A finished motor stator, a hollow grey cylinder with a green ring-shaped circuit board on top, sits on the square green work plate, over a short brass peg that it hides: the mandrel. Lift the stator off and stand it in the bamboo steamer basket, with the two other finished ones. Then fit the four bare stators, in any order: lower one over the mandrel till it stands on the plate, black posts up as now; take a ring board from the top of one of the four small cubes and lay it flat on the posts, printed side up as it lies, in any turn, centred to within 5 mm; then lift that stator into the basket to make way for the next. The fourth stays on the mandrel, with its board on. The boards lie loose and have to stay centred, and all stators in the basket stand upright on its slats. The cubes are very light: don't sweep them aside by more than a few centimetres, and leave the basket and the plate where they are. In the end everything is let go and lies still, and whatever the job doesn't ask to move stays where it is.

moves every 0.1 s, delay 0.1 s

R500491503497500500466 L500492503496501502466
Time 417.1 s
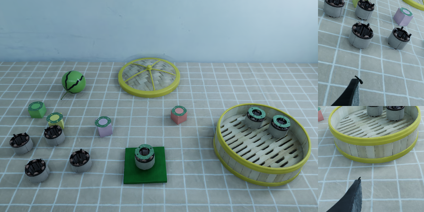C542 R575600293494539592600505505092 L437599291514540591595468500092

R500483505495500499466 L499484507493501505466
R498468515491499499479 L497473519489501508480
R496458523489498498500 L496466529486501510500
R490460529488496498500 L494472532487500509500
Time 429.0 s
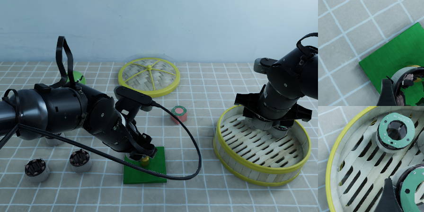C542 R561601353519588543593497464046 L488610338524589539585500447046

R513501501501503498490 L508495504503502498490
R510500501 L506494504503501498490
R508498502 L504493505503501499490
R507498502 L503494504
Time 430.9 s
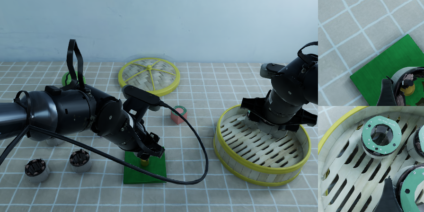C542 R565604353522588543592496462046 L492610340527587542583501445046

R501510500 L500509496
R501511500 L499509496
R500512500 L499509495
R500513500 L499509495
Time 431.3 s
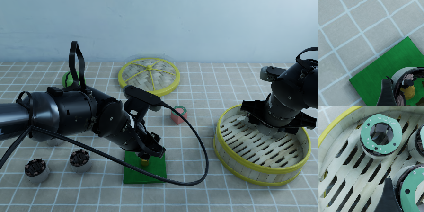C542 R565606353522587544592496461046 L492610340527587542583501444046

R500513500 L498509495
R500513499 L499510496
R500513499 L499510498
R500513500 L500510499
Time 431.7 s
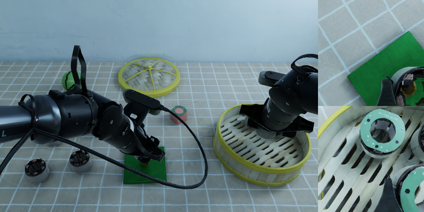C542 R565609353522587544592497461046 L492613339527588540583500445046

R500513500 L500509500
R500510500 L500506500
R500510500 L500506500
R500510500 L500507500
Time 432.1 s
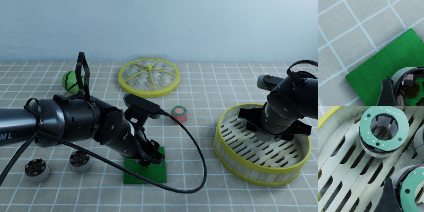C542 R565611353522587544592497461046 L492615339527588540583500445046

R500512500 L500508500
R500513500 L500509500
R500514500 L500510500
R500513500 L500509501
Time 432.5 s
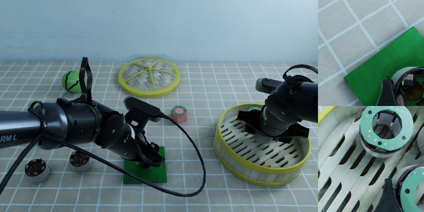C542 R565614354522587544592497461046 L492618339527588540583500445046

R500511500 L500508500
R500508500 L500504500
R501506499
R501505499
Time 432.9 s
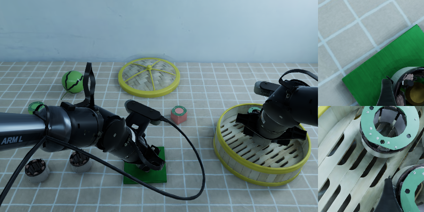C542 R565616354522587544592497462046 L492619339527588540583500445046

R501504498
R501504498
R500504498
R500503499
hold
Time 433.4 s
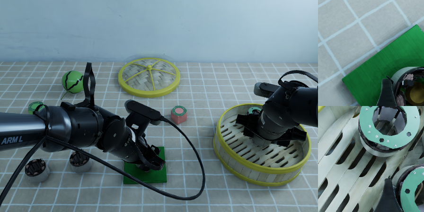C542 R565617354522588543592496461046 L492619339527588540583500445046

hold
hold
R500500500500500500515 L500500500500500500519
R500500500500500500515 L500500500500500500519
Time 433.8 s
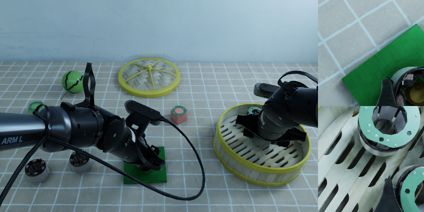C542 R565617354522588543592496461049 L492619339527588540583500445051

R500500500500500500510 L500500500500500500512
hold
L499501499
L499501499
R501491501 L499492499
R501483503 L499482499
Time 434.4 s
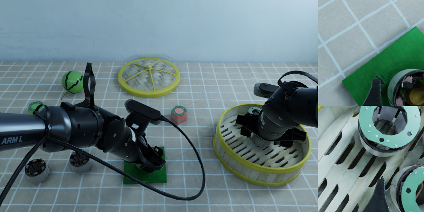C542 R565616354522587544592496462059 L492619339527587540583500444063

R501467503 L495466498499499501500
R500454501 L492454498500498500500
R489457503499494501500 L479462496500494500500
R478466506499488501500 L467475494500491501500
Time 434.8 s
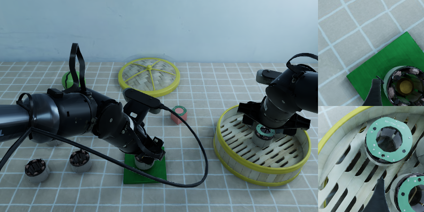C542 R564604357521587545593496464059 L490606338527587542584500446063

R468482510499483501500 L458492492499488501500
R464493511498482500500 L453502489498487502500
R461501511498481500500 L453507489498487502500
R461507511497480500500 L454505490500488501500
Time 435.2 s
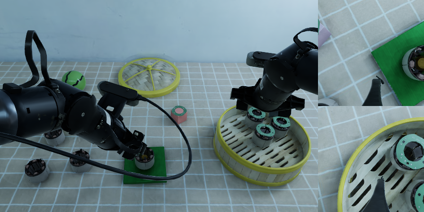C542 R554600361512587548598496483059 L477605335520588543591500458063

R462508511498480500500 L455504492501488500500
R461506513499480501500 L456503492501488500500
R459505513500480501500 L456503492501488500500
R458504514500480501500 L456504491501488501500
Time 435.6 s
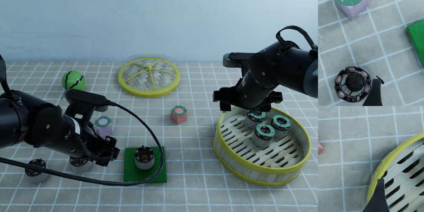C542 R545602365503588548600496501059 L464606332516587546595500468063

R458504514500480501500 L456504491500488501500
R459504514499480501500 L456504491500488501500
R460505512499480501500 L456504491500488500500
R460506511499480501500 L456504491501488500500
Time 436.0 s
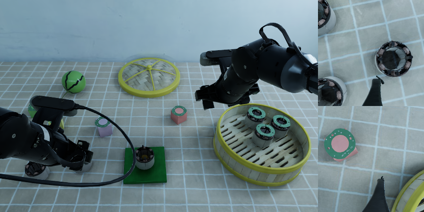C542 R532603371491587548597496525059 L449607329508587548599500483063

R462507509498481501500 L459504491501490501500
R466508507498483501500 L465504492500491500500
R472507504498486500500 L472503493500492500500
R481505501498491500500 L482502495500495500500
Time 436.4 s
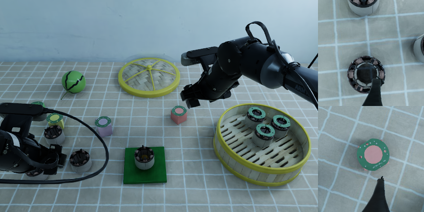C542 R523606375483588545591496541059 L438608327503587549600500493063

R483506500499493501500 L485502495500496500500
R484506500499493501500 L486502496500496500500
R484506501499493501500 L486502496500496500500
R485505501499494501500 L487502496500497500500
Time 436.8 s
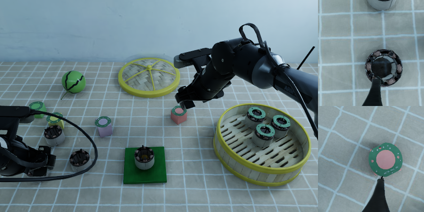C542 R521607376481588544589496546059 L434608326501587549600500497063

R486505499499495501500 L488502496500497500500
R487505499498495501500 L489502496
R486505499498495501500 L489502497500497500500
R487504499499495501500 L490502497
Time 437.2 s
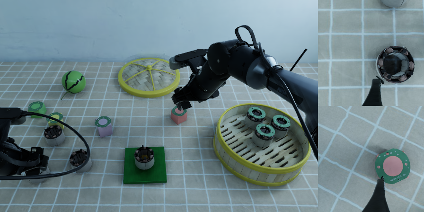C542 R518609377479588543587496550059 L431608325500587549600500499063

R489503497499496501500 L493502497
R491502497499497501500 L496502498
R492501497 L498502498
R493500497 L498501498
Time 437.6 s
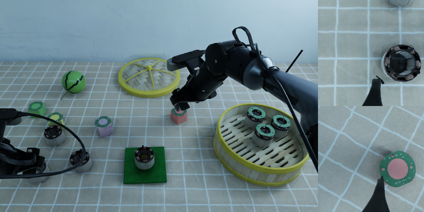C542 R518609377479588543586496551059 L430608325500587549600500499063

R493500497 L498501498
R493500497 L498501498
R494501497 L498502499
R496501498
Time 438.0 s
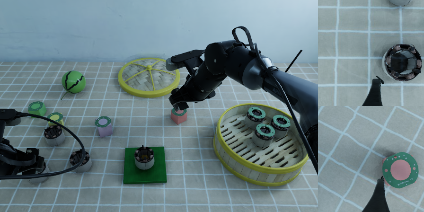C542 R516609376477588542585497552059 L429608325500587549600500500063

R498501499
hold
hold
hold
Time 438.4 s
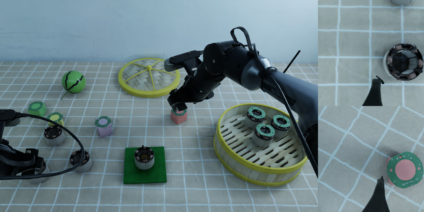C542 R516609376477588541585497552059 L429608325500587549600500500063

R498507504500496500500
R495513507500494500500
R495515508500493500500
R496515507499495500500
R498512507500497500500
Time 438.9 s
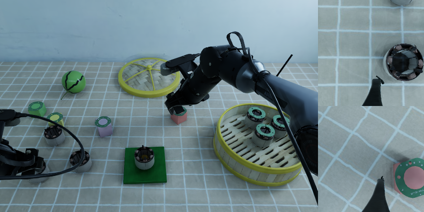C542 R513614378474588539581498559059 L429608325500587549600500500063

R500509507
R502508506
R502507507500500501500
R501506507
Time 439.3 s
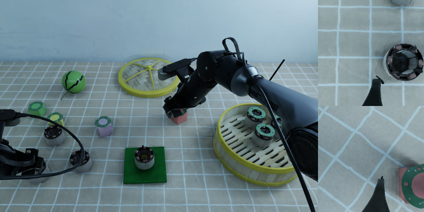C542 R512617378473589538580498561059 L429608325500587549600500500063

R501506508
R502504506
R503503505
R504502504
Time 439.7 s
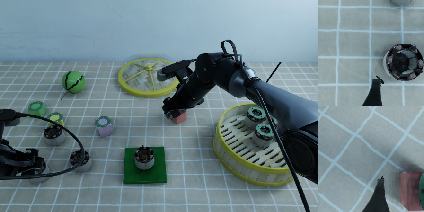C542 R511619379473588538579499561059 L429608325500587549600500500063

R504501503
R504500503
R504500503
R503500503
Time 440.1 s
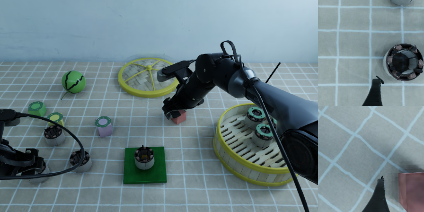C542 R512619380473588538579499561059 L429608325500587549600500500063

R502500502
hold
hold
hold
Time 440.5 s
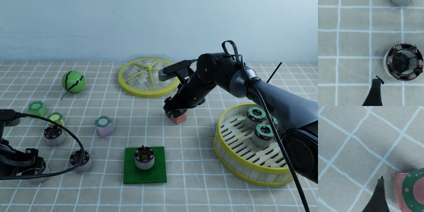C542 R512619380473588538580499560059 L429608325500587549600500500063

hold
hold
R500500500500500500475
R500500500500500500475
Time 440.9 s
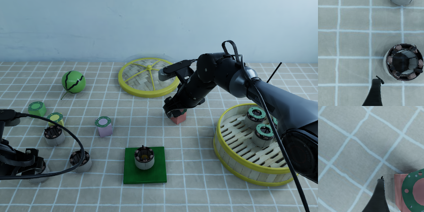C542 R512619380473588538580499560045 L429608325500587549600500500063

R500500500500500500487
R500500500500500500494
R500500500500500500494
R500500500500500500494
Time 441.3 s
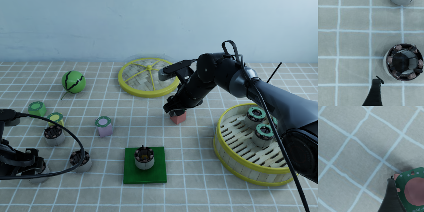C542 R512618380472588538580499560042 L429608325500587549600500500063

R500491499500500500504
R500482499
R497473489500499500500
R494466479
R491471469500497499500
R488479462500497499500
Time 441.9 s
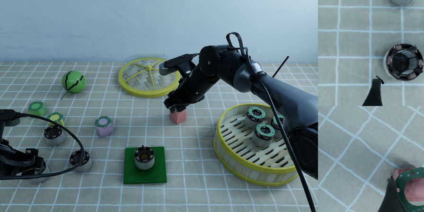C542 R511610375472588538579500561042 L429608325500587549600500500063

R486488459500496499500
R486492460501497499500
R487491462502497499500
R488490463502497500500
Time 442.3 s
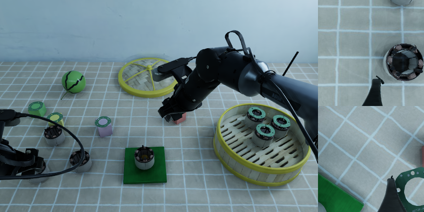C542 R507608361471589536577500563042 L429608325500587549600500500063

R488490463502497500500
R488490463502497500500
R487491462502497499500
R488491462502497499500
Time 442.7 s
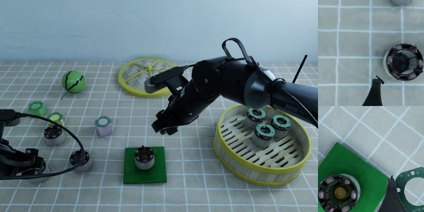C542 R503607350470589535576500565042 L429608325500587549600500500063

R492492474502497499500
R493494477502498500500
R493496478502498500500
R494497478
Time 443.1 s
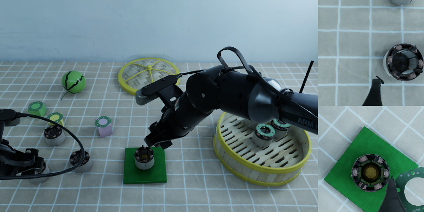C542 R501606342469589535575500567042 L429608325500587549600500500063

R495496484
R495498487502498499500
R496500488502498499500
R497501489
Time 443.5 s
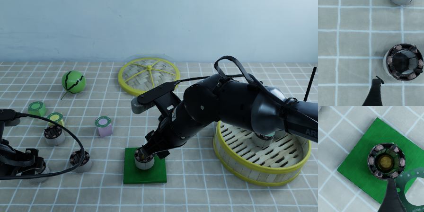C542 R499606337469589535574499567042 L429608325500587549600500500063

R497500490
R497499490
R497499491502498500500
R497500491502498500500
